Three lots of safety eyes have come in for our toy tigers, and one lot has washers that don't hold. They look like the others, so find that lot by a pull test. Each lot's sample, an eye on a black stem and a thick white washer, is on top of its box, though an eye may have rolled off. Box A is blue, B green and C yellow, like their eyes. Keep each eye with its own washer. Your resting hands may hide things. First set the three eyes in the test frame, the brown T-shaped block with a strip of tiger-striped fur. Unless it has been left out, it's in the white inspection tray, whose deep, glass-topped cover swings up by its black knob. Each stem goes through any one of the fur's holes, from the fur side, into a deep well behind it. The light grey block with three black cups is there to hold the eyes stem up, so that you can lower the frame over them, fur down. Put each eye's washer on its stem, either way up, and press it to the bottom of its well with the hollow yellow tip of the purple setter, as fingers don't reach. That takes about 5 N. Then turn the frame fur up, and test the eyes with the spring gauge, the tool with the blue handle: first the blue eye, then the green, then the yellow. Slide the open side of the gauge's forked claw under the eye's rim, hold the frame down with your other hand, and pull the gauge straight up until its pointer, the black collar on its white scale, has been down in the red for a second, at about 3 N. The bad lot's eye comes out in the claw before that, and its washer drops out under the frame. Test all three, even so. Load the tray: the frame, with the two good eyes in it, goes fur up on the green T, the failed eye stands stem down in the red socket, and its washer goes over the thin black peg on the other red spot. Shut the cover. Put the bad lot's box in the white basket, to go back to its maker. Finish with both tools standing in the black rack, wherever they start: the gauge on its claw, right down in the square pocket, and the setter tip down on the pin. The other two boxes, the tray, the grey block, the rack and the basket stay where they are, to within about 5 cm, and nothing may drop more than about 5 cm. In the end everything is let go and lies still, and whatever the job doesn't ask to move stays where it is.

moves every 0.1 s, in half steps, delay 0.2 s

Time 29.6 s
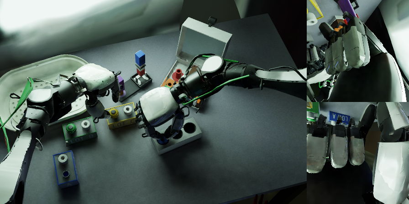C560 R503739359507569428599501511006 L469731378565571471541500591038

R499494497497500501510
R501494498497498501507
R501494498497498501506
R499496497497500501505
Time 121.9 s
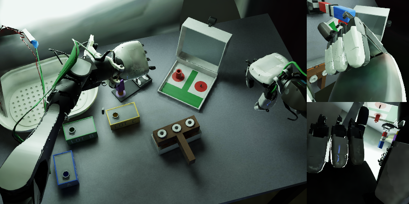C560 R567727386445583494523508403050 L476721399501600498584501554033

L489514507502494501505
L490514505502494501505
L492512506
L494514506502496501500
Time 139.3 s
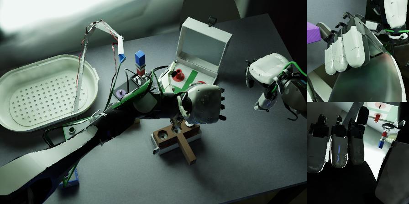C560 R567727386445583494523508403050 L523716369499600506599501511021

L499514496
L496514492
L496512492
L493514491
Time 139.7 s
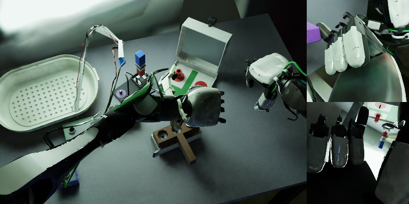C560 R567727386445583494523508403050 L524718369499600506599500511021

L494520492
L494524494
L494522492
L496520492
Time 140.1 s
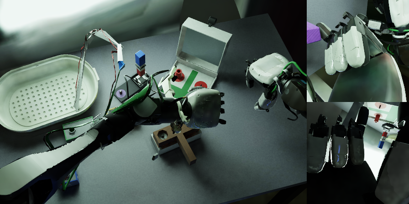C560 R567727386445583494523508403050 L524720368500600507599500511021

L498520495
L495520496
L494520494
L494518492
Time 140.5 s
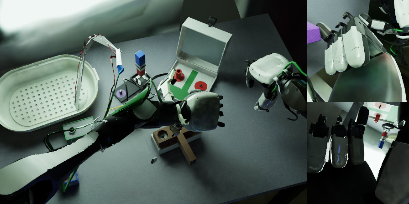C560 R567727386445583494523508403050 L523722368499600507599500511021

L495518490
L495518490
L495518490
L495516490
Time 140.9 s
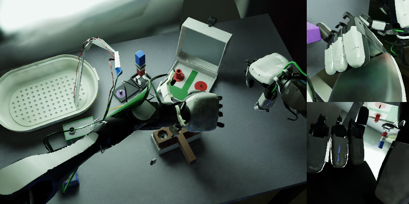C560 R567727386445583494523508403050 L523722368500600508599499511021

L495516490
L495518490
L495516490
L495516490
L495516490
L496510492
L497506497
L499494502
L502482505
L504464506
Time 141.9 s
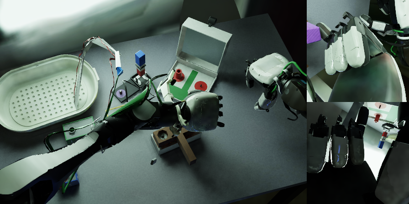C560 R567727386445583494523508403050 L523722368499600506599500512021

L502450505
L500462506
L499480504
L497494503
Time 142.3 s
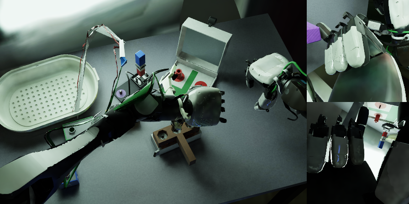C560 R567727386445583494523508403050 L524716369499600505599500511021

L499496502
L499496502
L499496502
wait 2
L494482504
L492466506
L469474523502494501490
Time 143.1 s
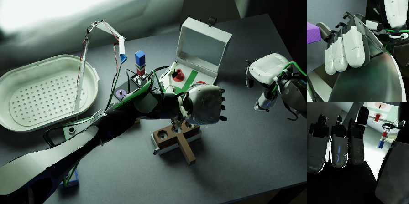C560 R567727386445583494523508403050 L524715369499600505599501511021

L447492536502490501490
L433506540500488500490
L428512542498486499490
L430516541498486499490
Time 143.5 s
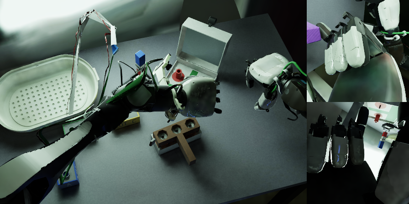C560 R567727386445583494523508403050 L517712374498600507599501514021

L433520540498486499490
L433520540498486499490
L432518542498486499490
L432518542498488499490
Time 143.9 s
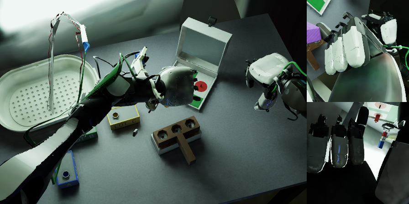C560 R567727386445583494523508403050 L504714382498600506597500522021

L434518543500488500490
L437520541498488499490
L439520540498488499490
L441518541498488499490
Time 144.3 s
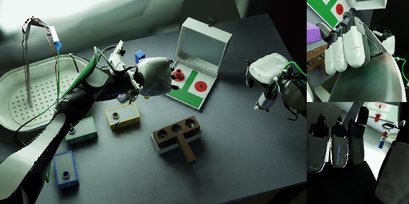C560 R567727386445583494523508403050 L490717390498600506595501531021

L445516536500490500490
L455514531500492500490
L466512524498494499490
L479508516
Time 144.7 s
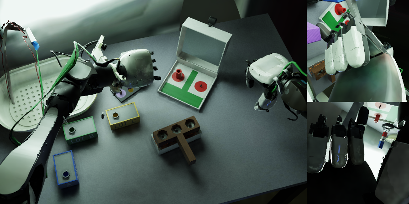C560 R567727386445583494523508403050 L479720397497600506593501537021

L487512512500498500490
L492518510501498498490
L493520508
L494516506498498499490
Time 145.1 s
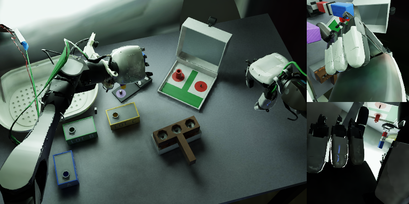C560 R567727386445583494523508403050 L475722400497600506592501539021

L494514506
L495512507
L495514507500498500490
L496512505
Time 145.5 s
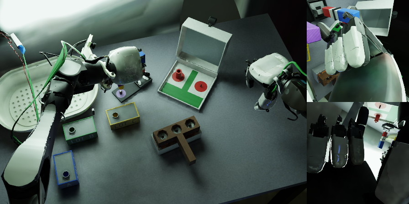C560 R567727386445583494523508403050 L473724401497600505592501540021

L499506502
hold
hold
hold
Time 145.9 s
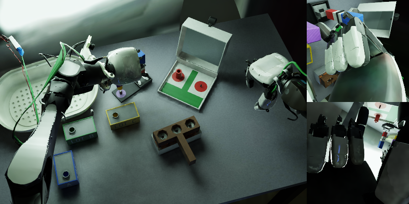C560 R567727386445583494523508403051 L473726401497600505591501541021

hold
L505506498
L506510494499498502490
L504510495
L503512497
L500514500
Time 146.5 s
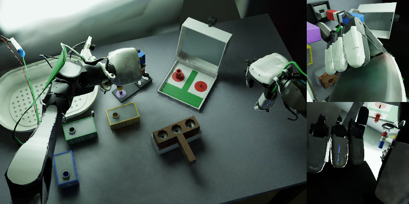C560 R567727386445583494523508403051 L474727401496600505591501541021

L498510499
L500510500
L502512501
L500510500
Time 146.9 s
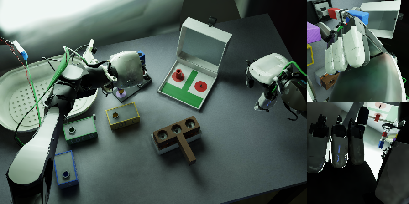C560 R567727386445583494523508403051 L474729400496600505591502541021

L500512500
L500514500
L502512501
L503512499
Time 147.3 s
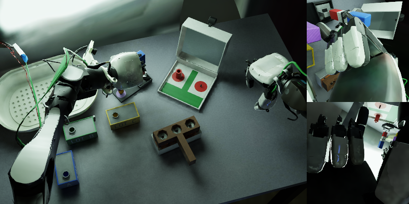C560 R567727386445583494523508403051 L473731401496600505591502542021

L503512499
L502510501
L503506499
hold
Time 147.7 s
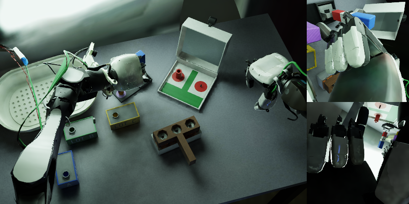C560 R567727386445583494523508403051 L473733400496600505591502542021

hold
hold
L500500500500500500522
L500500500500500500522
L500500500500500500518
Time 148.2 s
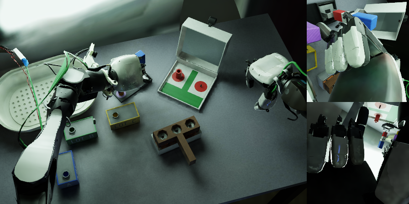C560 R567727386445583494523508403051 L473733400496600505591502542021

L500500500500500500510
L500500500500500500507
L499500502500500500506
L499500502500500500505
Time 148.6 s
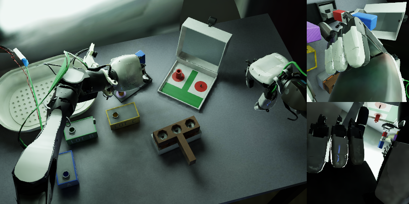C560 R567727386445583494523508403051 L473733400496600505591502542031

L502500501500500500505
L501482498500500500505
L500464500500500500505
L503446499499496496505
L499438496499492496505
L507458479496480492506
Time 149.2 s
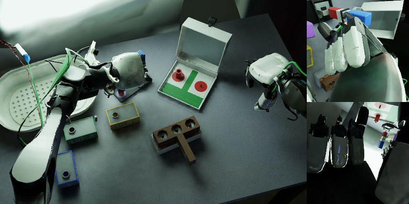C560 R567727386445583494523508403051 L475728400498600503591500542032

L518480468494470487506
L522498461493466485507
L522502461493466483507
L519502464491464482508
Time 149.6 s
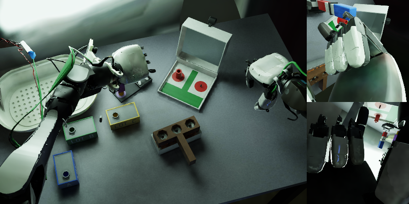C560 R567727386445583494523508403051 L479723396506600499582495557034

L519502464491464482507
L518502468493466483507
L520504467491466482506
L521504465490464481507
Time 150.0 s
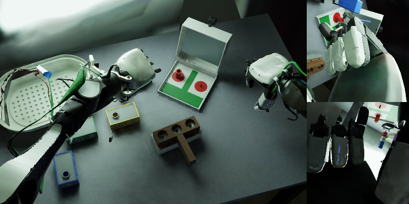C560 R567727386445583494523508403051 L484723389519598497566489575037

L520502467491466482507
L520502467492466480507
L520502469494466481506
L514502471496468486507
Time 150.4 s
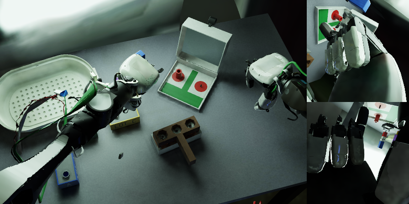C560 R567727386445583494523508403051 L489724382535593495543488589040

L518502468495466485507
L522504467492464480507
L525504466492464480506
L522504467494466481507
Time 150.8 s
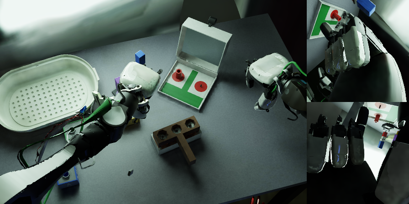C560 R567727386445583494523508403051 L493724377546589502521488597042

L525504466494466481507
L523504466493466483508
L527504465493466483507
L530504464496466482507
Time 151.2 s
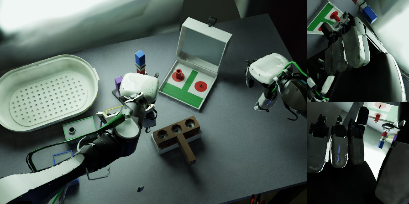C560 R567727386445583494523508403051 L496724371556582511495491599045

L532504463496466482506
L527504465495470483507
L525504471496474486507
L519504475497478490506
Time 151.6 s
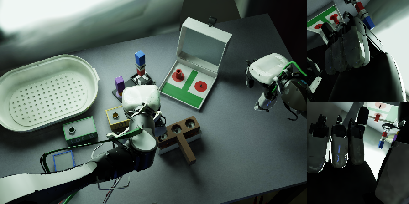C560 R567727386445583494523508403051 L501725365563575522472496596048

L514504484498488495505
L510508491499494497506
L506512494501494498506
L505516493501494498505
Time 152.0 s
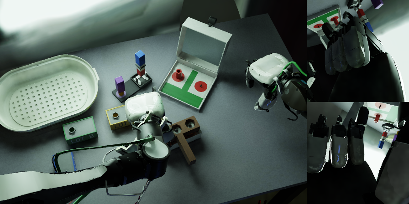C560 R567727386445583494523508403051 L504726361564572527462499592050

L506514494499496497505
L506514496499496497500
L503512497
L503508497
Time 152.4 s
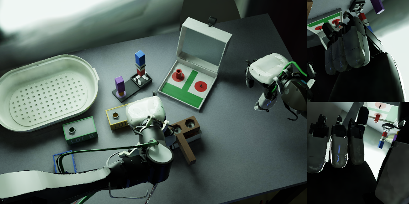C560 R567727386445583494523508403051 L505728360564571529459500591050

hold
hold
hold
hold
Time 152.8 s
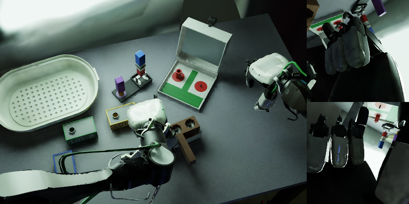C560 R567727386445583494523508403051 L506729359564571529459500591051

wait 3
L497506501503498499500
L496510501
L494522498
L498526499
L500526500
L501516498
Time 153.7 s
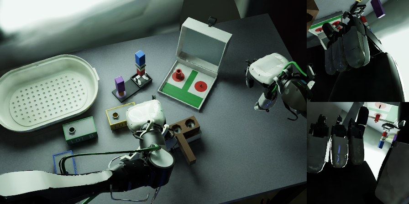C560 R567727386445583494523508403051 L505732360564570531457499590051

L501514498
L500514500
L503518499
L503518499
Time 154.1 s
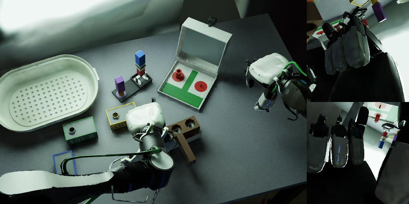C560 R567727386445583494523508403051 L505735360564570531457499590051

L503518499
L501510498
L501504498
hold
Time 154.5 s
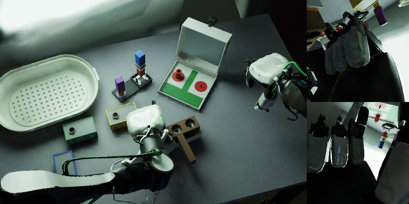C560 R567727386445583494523508403051 L505738360564570531457499590051

hold
L501502498500500500466
L501500498500500500466
L501502498500500500476
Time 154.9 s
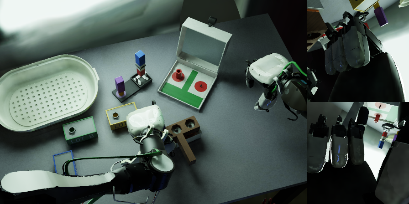C560 R567727386445583494523508403051 L505738360564570531457499590046

L500500500499500502486
L500500500499500502486
L500500500500500500486
L500492500
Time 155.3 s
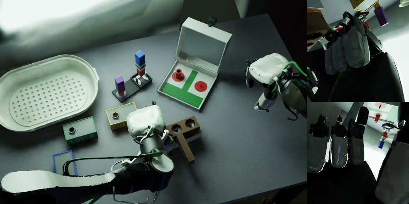C560 R567727386445583494523508403051 L505738360564570531458499591037

L500480500
L499466502
L501454504
L501444504
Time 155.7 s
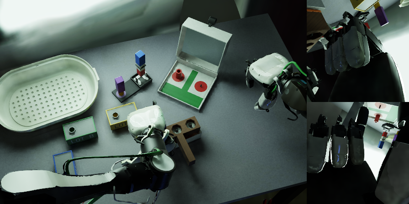C560 R567727386445583494523508403051 L505736359564571530458500591037

L499440504
L495452507500492487490
L491464507500484477490
L485478507498480470490
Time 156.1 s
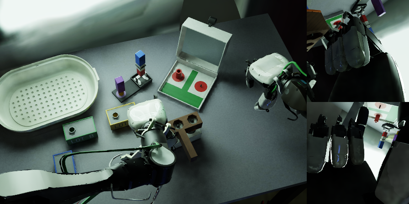C560 R567727386445583494523508403051 L506727359566569530457502590037

L480482508499480468490
L475484510499478468490
L473486512498478470490
L473488512498478470490
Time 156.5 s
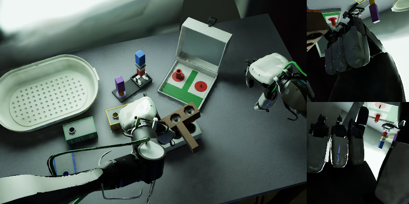C560 R567727386445583494523508403051 L504725360575554538447515583037

L475488510499480468490
L475492510498480470490
L473494510496478469490
R474492495504498508495 L476494508496478469490
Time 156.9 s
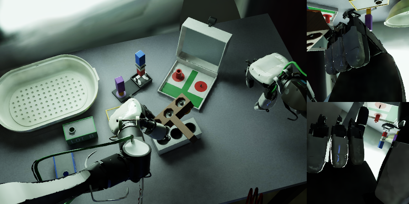C560 R567727386445583494523508403051 L501723361579538547441529575037

R446484490507496517495 L478494507497480467490
R429480486508494524494 L480494508499482472490
R424482482508492526500 L482494509499484478490
R424480482508492526500 L485494507498486480490
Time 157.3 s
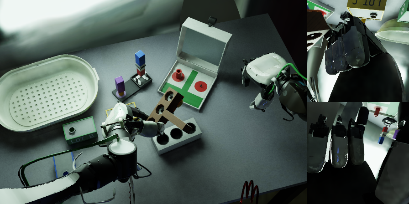C560 R560724385438578496523514404050 L498723362579523557439545566037

R449488488505494517500 L490494505499492485490
R447488488505494517500 L490494505499492485490
R437484486505494521500 L487492506500488483490
R423478484508492524500 L487494506499486478490
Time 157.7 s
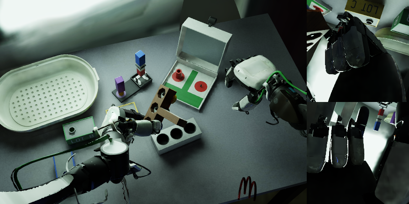C560 R549722383428569496525520405048 L496723362577515562440553561037

R446488485505494517500 L490496505500490487490
R446488485504494518494 L490496505500492487490
R437484486505494521494 L489492507500488481490
R424478486508492524495 L487494506499486478490
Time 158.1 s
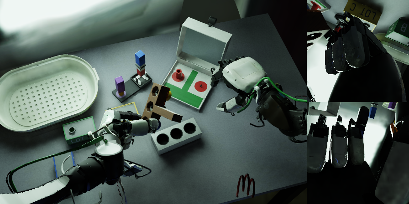C560 R538718380419559496525527407046 L495722363573508568442559556037

R444488485504492518500 L488496504498492487490
R444488485504494518500 L490494505498492487490
R437484486505494521500 L489492507500488483490
R426478489508494524500 L487492506499486478490
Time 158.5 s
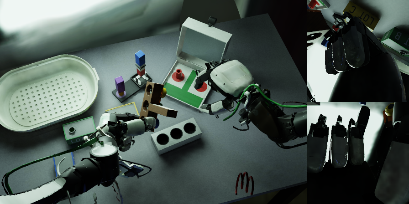C560 R527715377413548494525534409042 L493722363569501573446567551037

R444488485505494517500 L490496505498492487490
R444490485504494518494 L490494505498492487490
R441486486505494521494 L489492507500488483490
R442482490506494519500 L490494505500488483490
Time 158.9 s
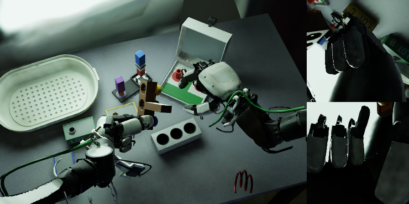C560 R516712375407537493523541412041 L492722364563495577450573546037

R446488485505494517500 L490496505500492487490
R463492489502496511500 L492496504501496492490
R471494492502498507500 L492494504501494490490
R474494491 L492492506501494490490
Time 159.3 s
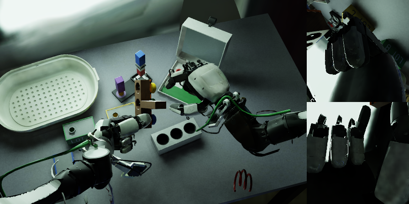C560 R507710374404527491521546414037 L491722364558490581454578542037

R477492494501500504500 L494494504501494492490
R479494493 L494494504501494492490
R483496494 L494494504501496492490
R484494497501498503500 L494494504501496492490
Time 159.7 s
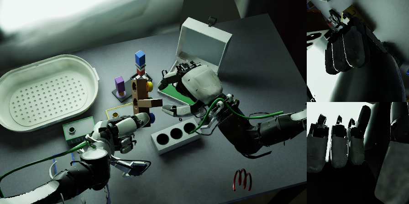C560 R503708372403524491520547414037 L490722364553487583457581540037

R482494496 L492494504501494492490
R484496497 L492494504500494494490
R489496496 L497494503
R494500498 L499494504
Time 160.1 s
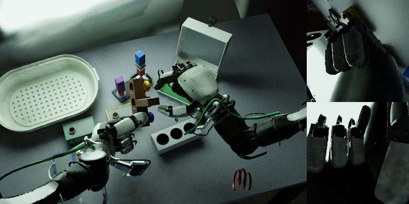C560 R500707372403524490520548415037 L489722364550485585460583538037

L499494504
L499494504
L499494504
L499494504
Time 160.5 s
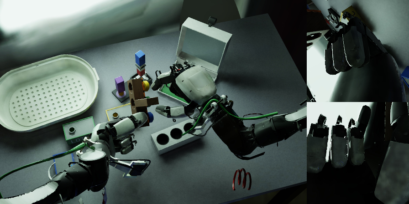C560 R500707371403523490520548415037 L489722365550485585460584538037

L499496504
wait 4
R498496493501506504500
R496494488502510507500
R487494483500506506500
